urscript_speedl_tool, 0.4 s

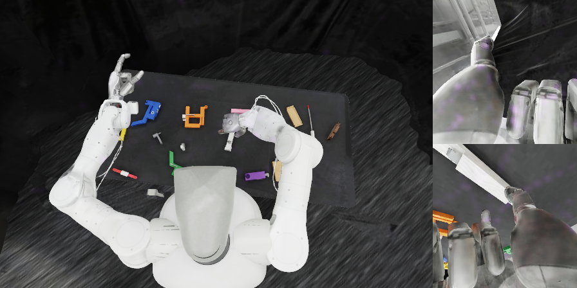R 60 1225 437, 2 99 14, 96 2 -27, 43, tips -49 -70 200, -46 -122 201, -24 -78 98, -3 -82 92, 18 -87 80. L -314 905 593, 80 -15 59, -56 19 81, 95, tips -58 42 199, -60 154 197, -25 75 101, -5 78 96, 15 80 86. Camera 1288, -1 96 30, 100 1 0

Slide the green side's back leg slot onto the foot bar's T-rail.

speedl(in_tool([-0.042, -0.025, -0.016, 0.00, -0.07, 0.02]), a=5) # right
rq_move(133) # right
set_thumb([0.000, 0.000, 0.000]) # right
set_index([0.000, 0.000, 0.000]) # right
set_middle([0.000, 0.000, 0.000]) # right
set_ring([0.000, 0.000, 0.000]) # right
set_little([0.000, 0.000, 0.000]) # right
speedl(in_tool([0.000, 0.000, 0.000, 0.00, 0.00, 0.00]), a=5) # left
rq_move(0) # left
set_thumb([0.000, 0.000, 0.000]) # left
set_index([0.000, 0.000, 0.000]) # left
set_middle([0.000, 0.000, 0.000]) # left
set_ring([0.000, 0.000, 0.000]) # left
set_little([0.000, 0.000, 0.000]) # left
